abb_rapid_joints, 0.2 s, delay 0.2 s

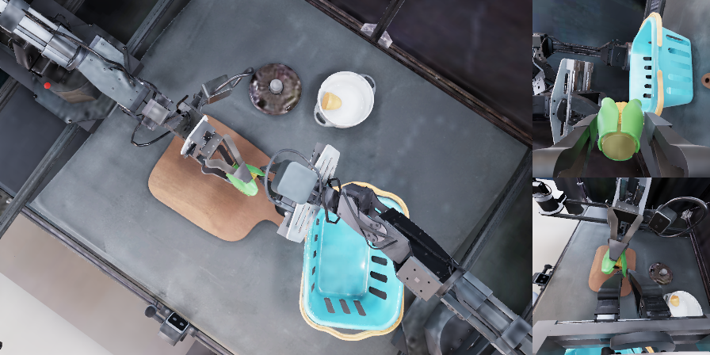R joints -11 -5 27 49 19 -61, 32 17 219, -11 82 -57, 99 16 4, 5. L joints 4 -11 57 6 -37 -102, 6 44 222, 0 -99 -17, -14 17 -98, 46. Camera -18 -21 912, 7 5 -100, 57 -82 0
T_ROB_R: MoveAbsJ [-10.8,-4.7,27.2,49.2,19.1,-61.2], vmax, fine, tool0;
T_ROB_R: g_MoveTo 5.3;
T_ROB_L: MoveAbsJ [3.9,-10.5,56.6,5.7,-36.8,-102.0], vmax, fine, tool0;
T_ROB_L: g_MoveTo 45.5;

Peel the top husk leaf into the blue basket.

T_ROB_R: MoveAbsJ [-18.6,-4.7,26.8,55.2,25.5,-71.1], vmax, fine, tool0;
T_ROB_R: g_MoveTo 0.0;
T_ROB_L: MoveAbsJ [3.8,-10.6,56.7,5.5,-36.7,-101.9], vmax, fine, tool0;
T_ROB_L: g_MoveTo 35.2;
